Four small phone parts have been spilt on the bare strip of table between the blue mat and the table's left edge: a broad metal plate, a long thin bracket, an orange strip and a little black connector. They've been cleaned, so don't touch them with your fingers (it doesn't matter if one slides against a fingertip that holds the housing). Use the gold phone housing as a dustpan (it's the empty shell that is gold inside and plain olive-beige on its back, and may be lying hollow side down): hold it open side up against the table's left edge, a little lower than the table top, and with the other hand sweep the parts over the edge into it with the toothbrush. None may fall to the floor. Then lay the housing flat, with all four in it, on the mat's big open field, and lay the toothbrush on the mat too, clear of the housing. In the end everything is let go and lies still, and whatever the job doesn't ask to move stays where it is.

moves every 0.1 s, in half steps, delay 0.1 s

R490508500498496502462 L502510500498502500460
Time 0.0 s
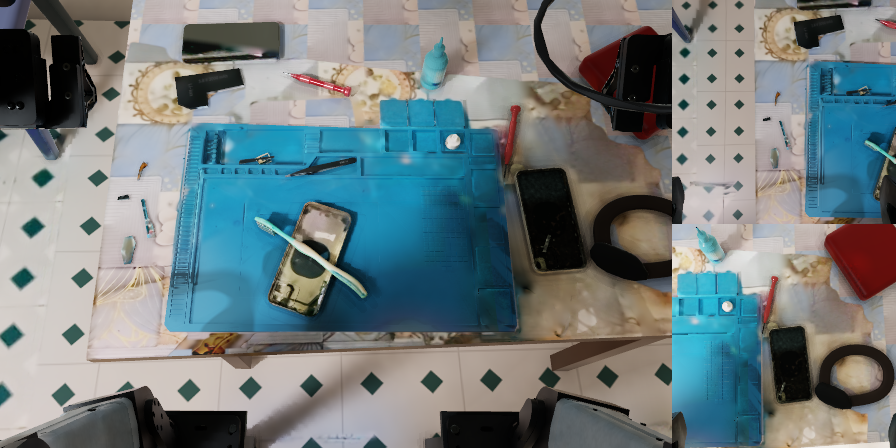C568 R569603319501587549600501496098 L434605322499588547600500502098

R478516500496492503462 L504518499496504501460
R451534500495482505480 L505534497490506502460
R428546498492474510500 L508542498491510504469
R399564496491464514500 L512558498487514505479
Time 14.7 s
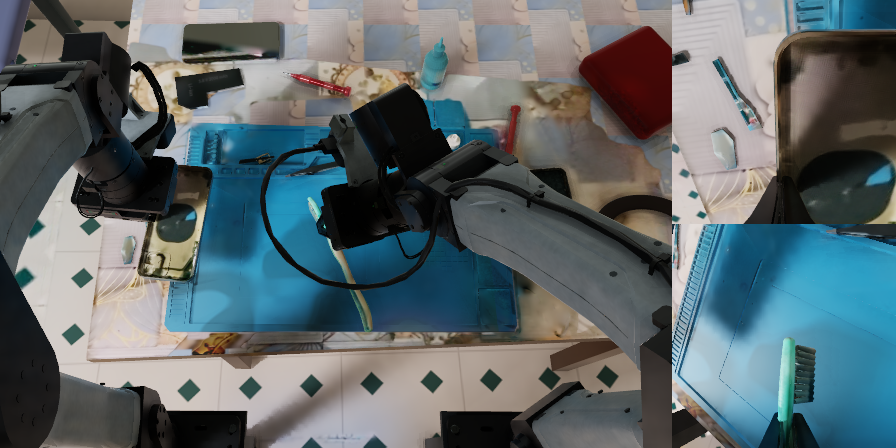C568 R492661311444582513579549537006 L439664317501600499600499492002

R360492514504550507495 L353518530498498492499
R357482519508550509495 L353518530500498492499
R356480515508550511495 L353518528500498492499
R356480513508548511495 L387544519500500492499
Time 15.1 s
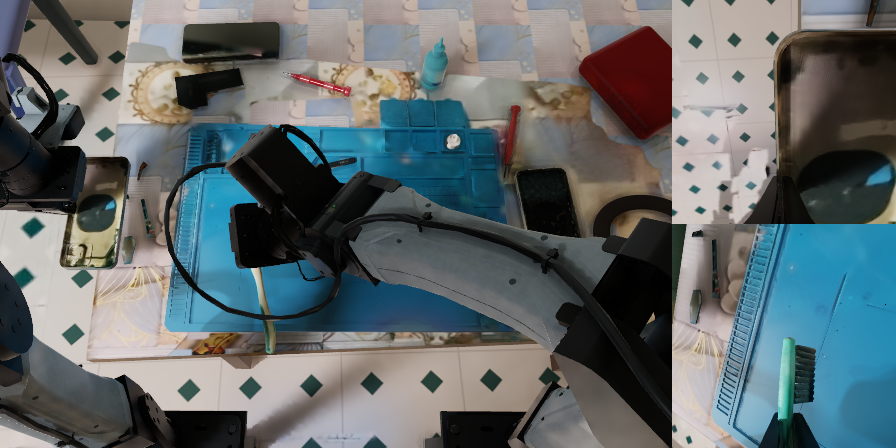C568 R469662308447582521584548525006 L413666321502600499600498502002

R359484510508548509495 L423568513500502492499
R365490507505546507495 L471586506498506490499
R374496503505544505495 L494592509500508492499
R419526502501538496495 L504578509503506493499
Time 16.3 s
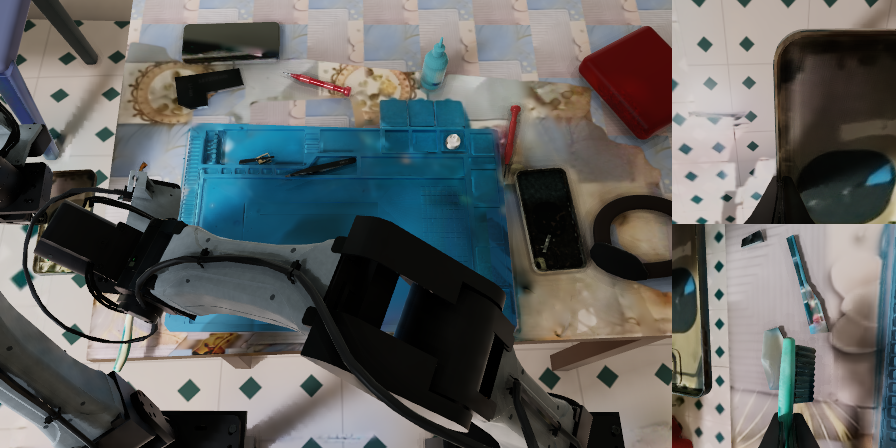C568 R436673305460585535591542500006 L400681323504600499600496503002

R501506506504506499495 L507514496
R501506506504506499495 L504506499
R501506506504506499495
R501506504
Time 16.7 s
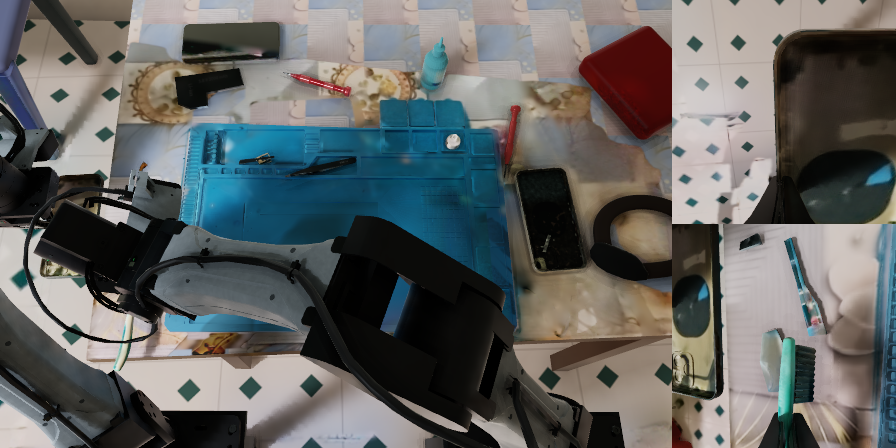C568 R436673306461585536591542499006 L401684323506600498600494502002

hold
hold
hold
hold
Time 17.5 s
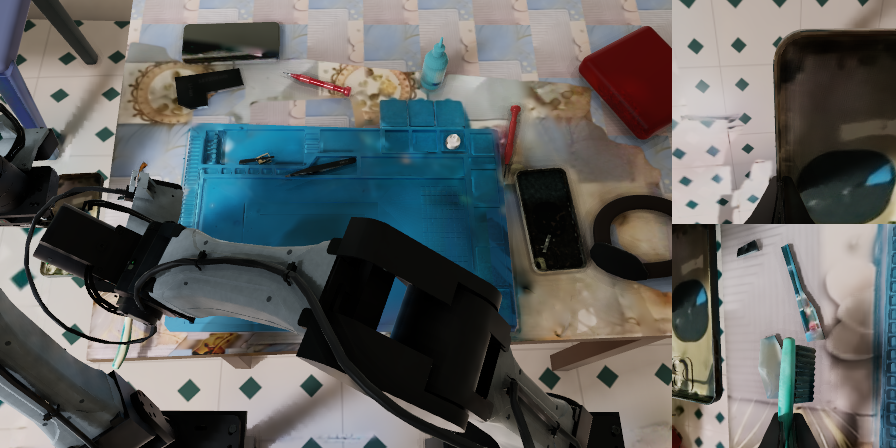C568 R436673306462584538591542498006 L401684323506600499600494502002

L504500497
L507502496
L513504495
L514502497498500502499
L513500502
L511496504
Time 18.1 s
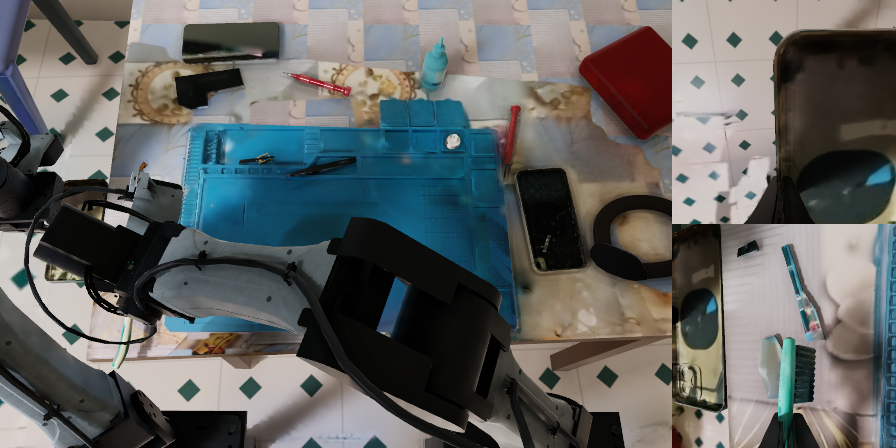C568 R436673306462584538591542498006 L403685322508600497600492502002

L507494503
L504492501
L503490504
L503488504
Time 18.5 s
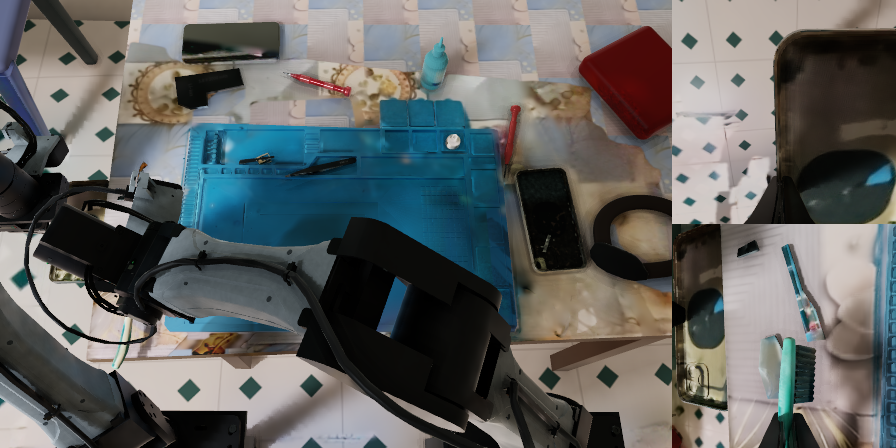C568 R436673306462584538591542498006 L404686322507600497600493502002

L503488504
L503488504
L503488504
L503490504
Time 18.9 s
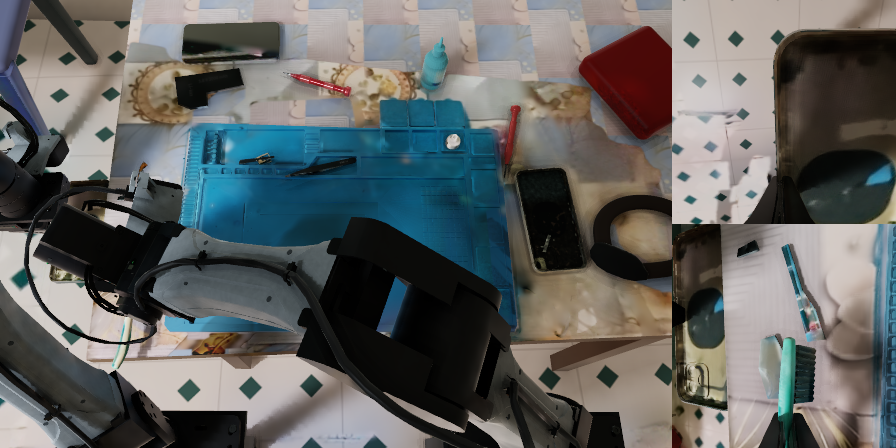C568 R436673306462584538591542498006 L404686322506600497600494502002

L502494502
hold
hold
hold
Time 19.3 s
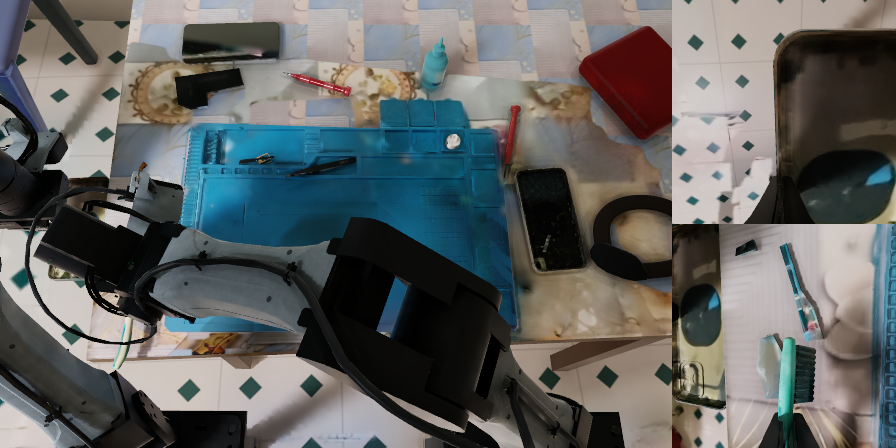C568 R436673306462584538591542498006 L404685322505600498600495502002

R502506500498500498495
R502512500
R502512500
R502514498497500496495
R502514498
R502510500
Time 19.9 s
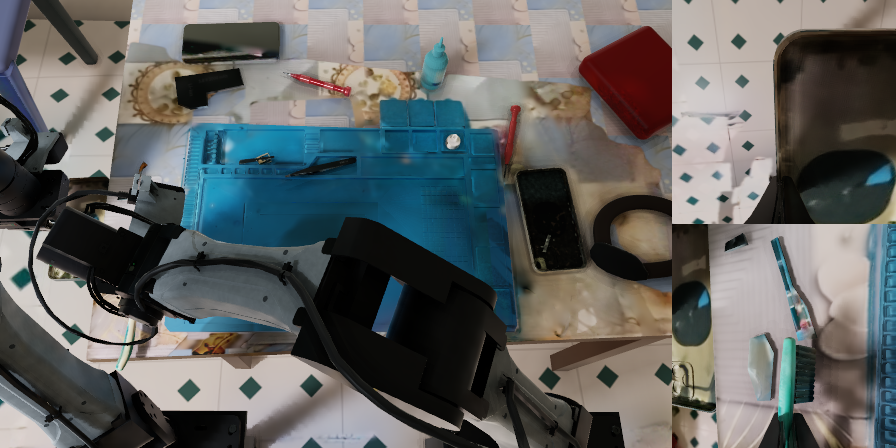C568 R436676306463585538591541498006 L404685322505600498600495502002

R502508500500498498495
R502510500500498498495
R502512500497500496495
R502516498
R504520497
R500500500500500500495
hold
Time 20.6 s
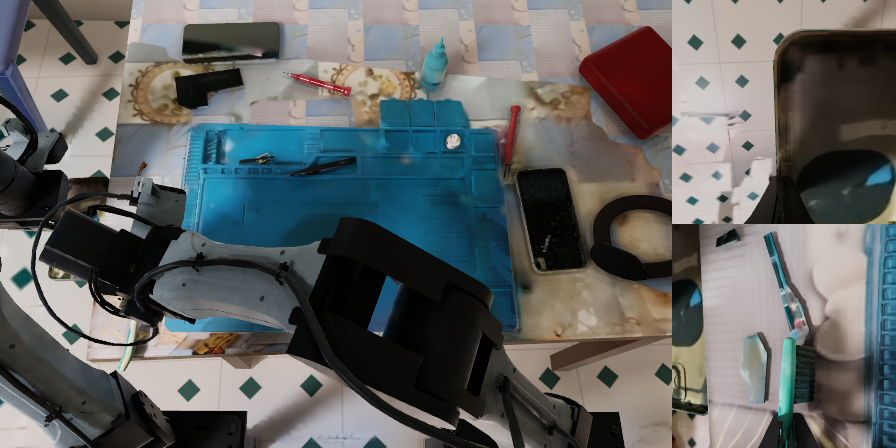C568 R436677306464585537592540498006 L404685322505600498600495502002

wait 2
R499508496 L500500500
R495516493495500497495 L500498498
R486518493496500501495
R476522491495500503495
R466520493496500509495
R458518492495500513495
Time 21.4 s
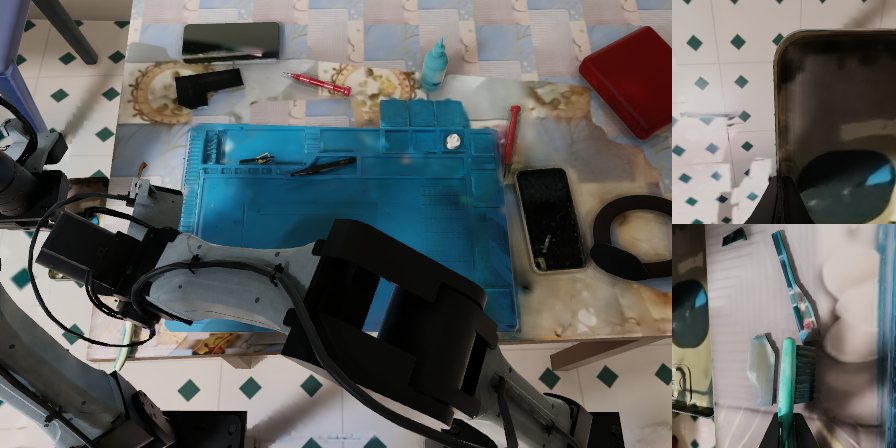C568 R434677306462584538591542497006 L404685322505600498600495502002

R454518493495500517495
R452516495496500519495
R452516495496500519495
R452516495498500519495
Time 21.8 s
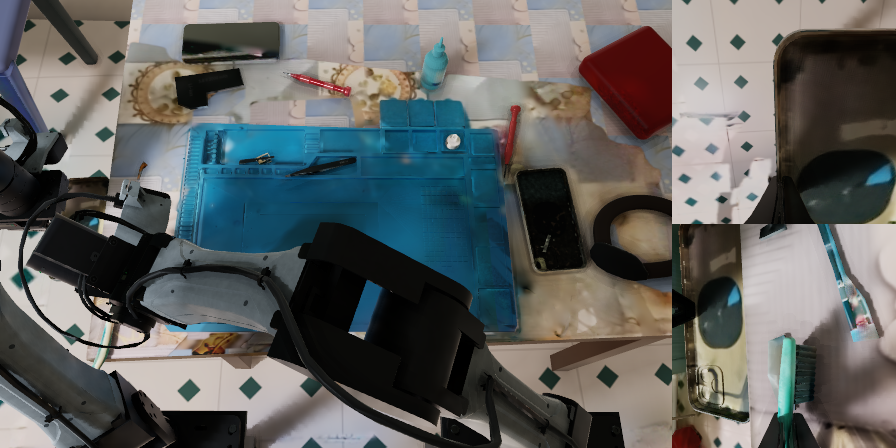C568 R428677306455581538586550497006 L404685322505600498600495502002

R450516496498500519495
R450516496498498519495
R453514497497498517495
R454510497497498517495
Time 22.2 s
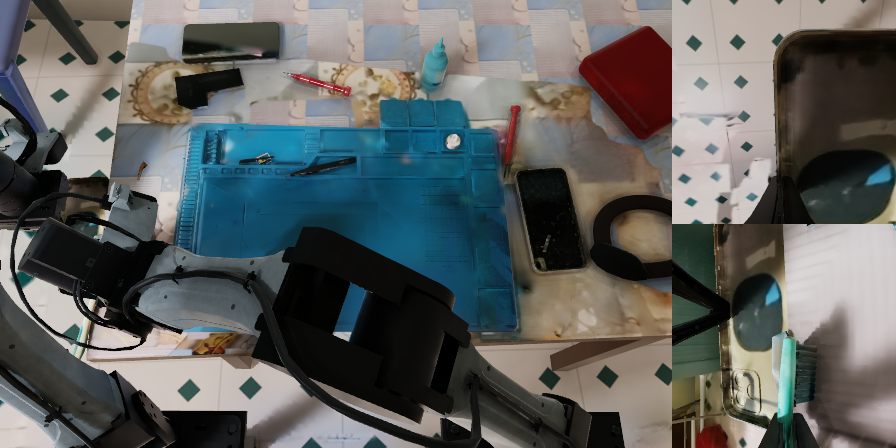C568 R422677306448576539581558496006 L404685322505600498600495503002

R463496497497498515495
R471482496498498513495
R489450496500498510495
R499420496502498508495
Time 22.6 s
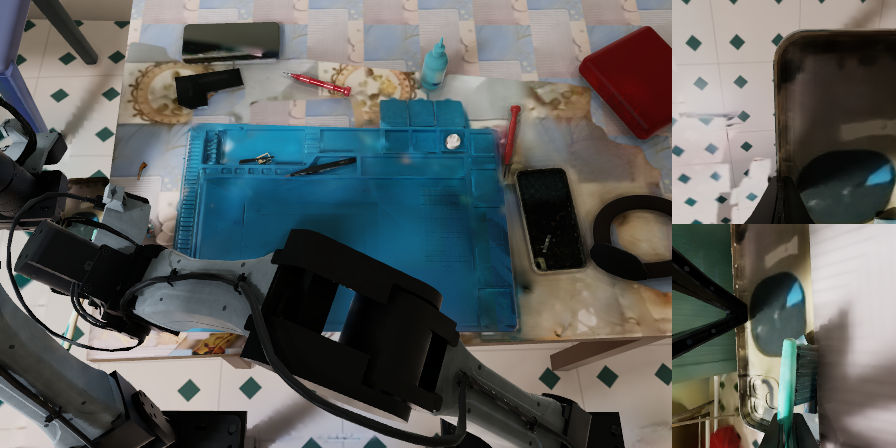C568 R418678307443572540578563496006 L404685322506600498600495503002

R519398502503494504495
R535374511504492501495
R560382533506486489495
R580408551505482476495
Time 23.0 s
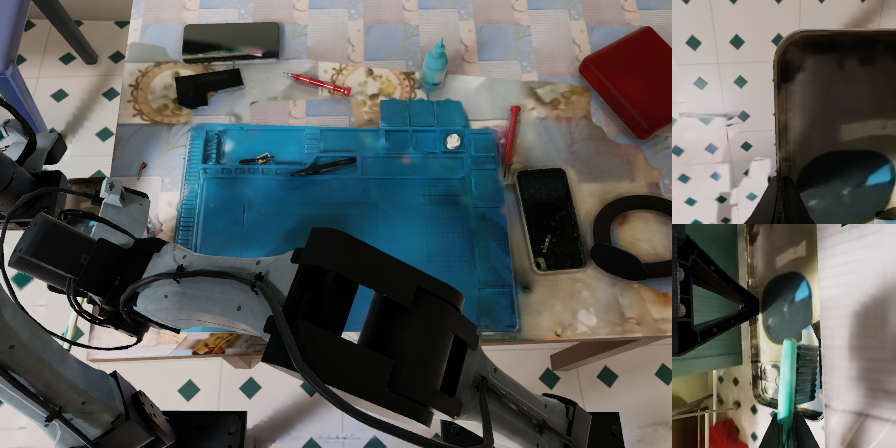C568 R420672305444573538579562497006 L404684322506600498600494503002

R598446564505478464495
R602466563504476458495
R575486536501476465495
R546496515499480474495
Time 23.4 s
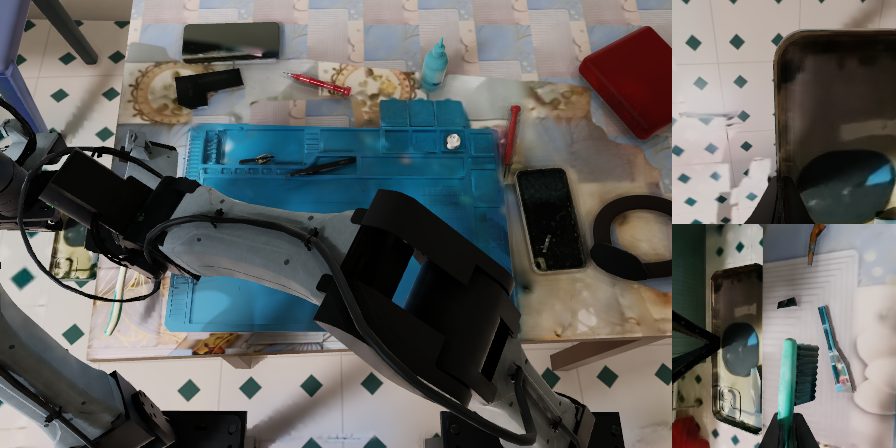C568 R435667316456583535589546503006 L404684322506600498600494503002

R520508500497484484495
R507522495495488487495
R502528500496492491495
R500530502496496491495
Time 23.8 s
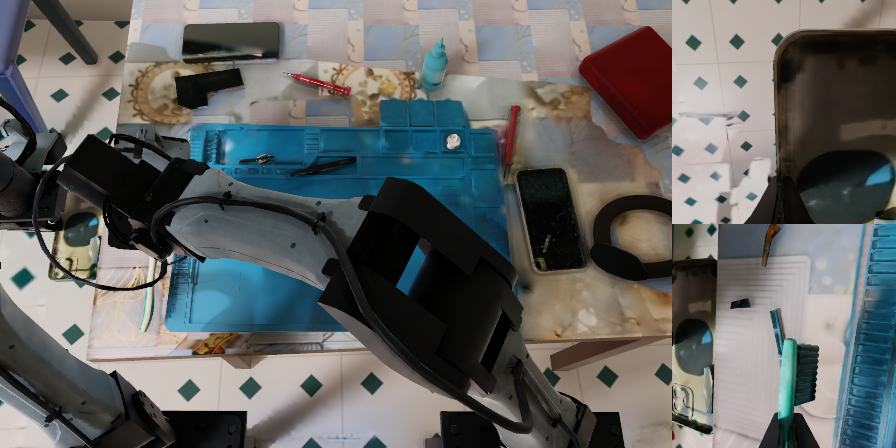C568 R440671317463588531593537508006 L404684322506600498600494503002

R499512504
R495494505
R491482508
R493482507
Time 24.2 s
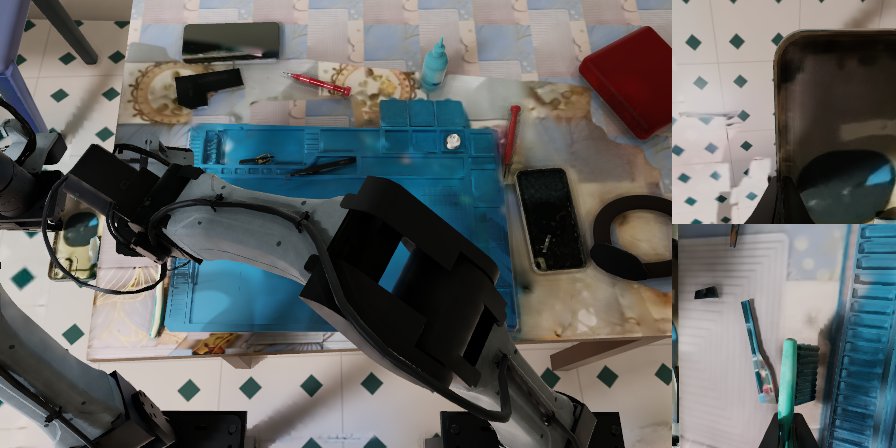C568 R441676316466590528594533507006 L404684322506600498600494503002

R491482508
R491482508
R493484507
R497492505
hold
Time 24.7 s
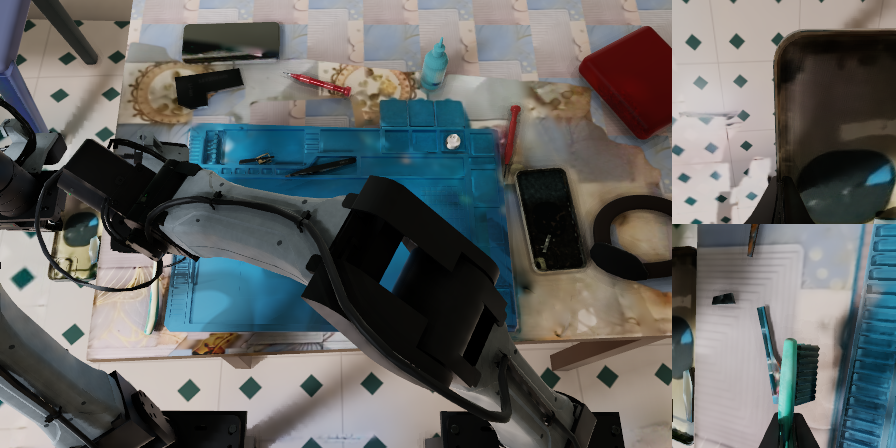C568 R440674317465589529594534509006 L404684322506600498600494503002

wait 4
R500504500
R502510500498500498495
R502510500
R502516500
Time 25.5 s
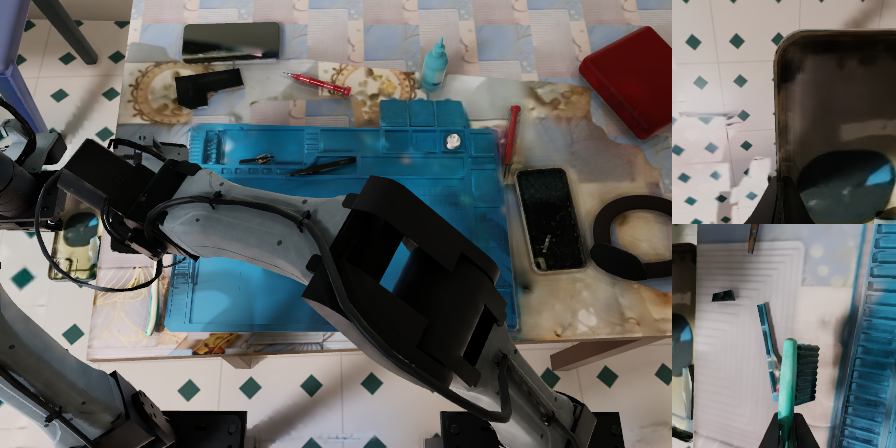C568 R440674316465589528594534509006 L404684322506600498600494503002

R504520499
R504518499
R504520499499500496495
R506524499
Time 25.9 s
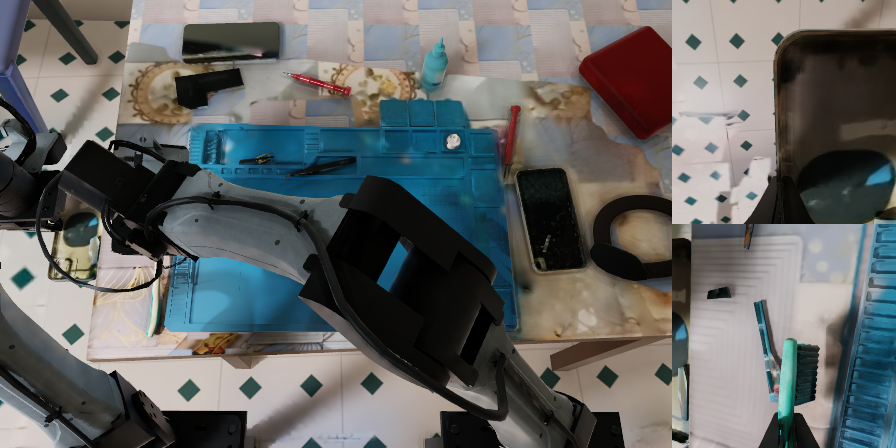C568 R440675316465590528594533509006 L404684322506600498600494503002

R506526499497500496495
R506526499
R506526499499500496495
R508530498499502494495
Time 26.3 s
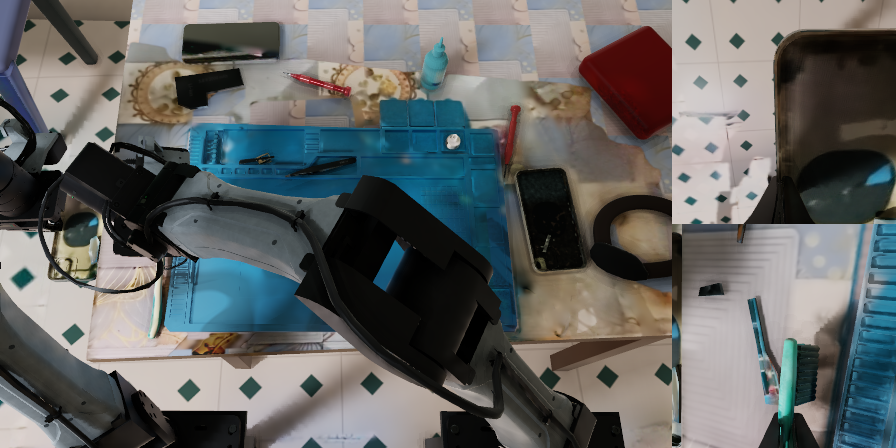C568 R440676316466590527594533509006 L404684322506600498600494503002

R500500500500500500495
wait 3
R500510500 L500500500
R502520500500496498495 L500500498
R492524500498496502495
R483528497497496507495
R473528497496496511495
R462522495497496517495
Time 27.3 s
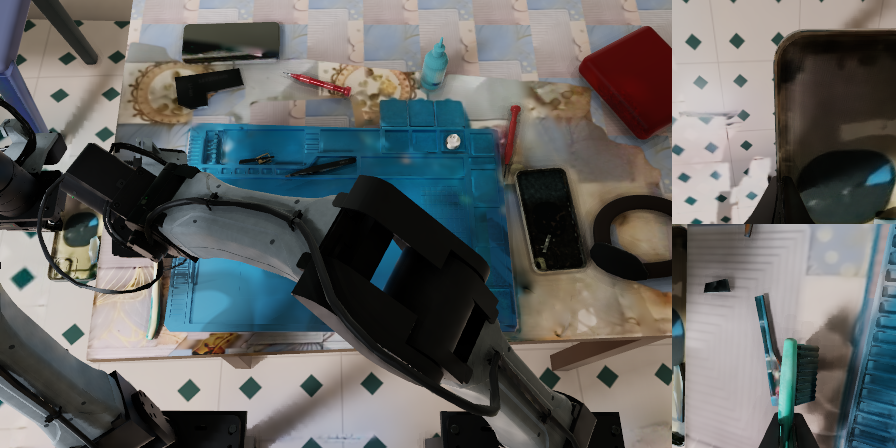C568 R439677315464590525593535510006 L404684322506600498600494503002

R456520495498496519495
R454520493496498521495
R453520491496498521495
R451520487494498522495
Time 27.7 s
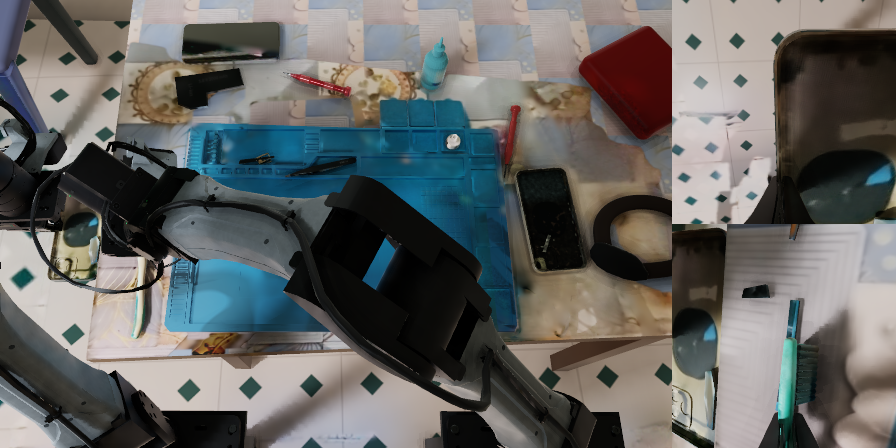C568 R434677316456586524590542512006 L404684322506600498600494503002

R450520486494498522495
R447520482494498522495
R447518480495498524495
R447518478495498524495
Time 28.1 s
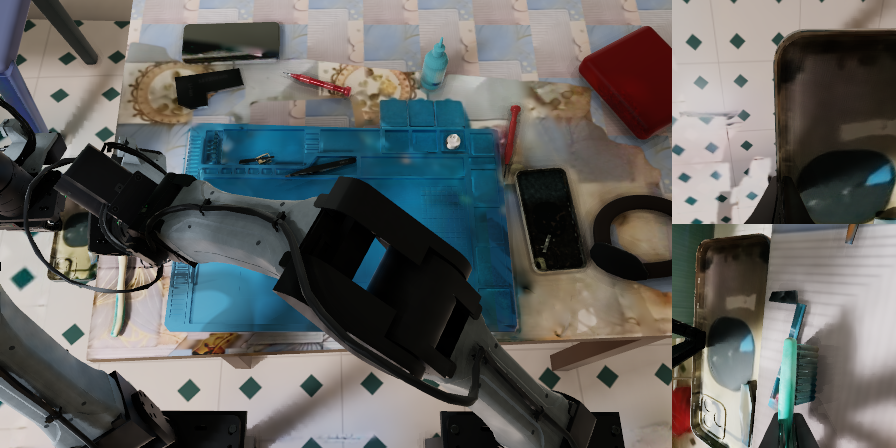C568 R427677316446581524584553512006 L404684322505600498600495503002

R449516478494498522495
R451514479494498520495
R460502482495498517495
R469488486497498515495
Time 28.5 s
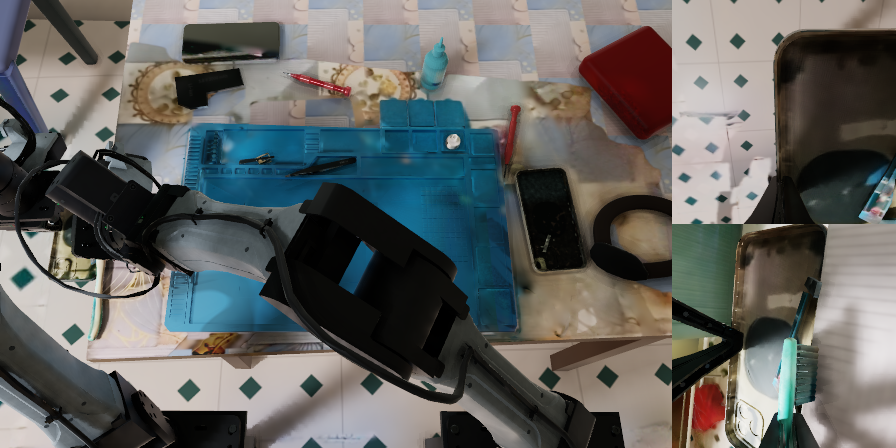C568 R420677315438575523578561512006 L404684322505600498600495503002

R488458492502498510495
R502424500506500509495
R519400513509500504495
R534376526513500502495
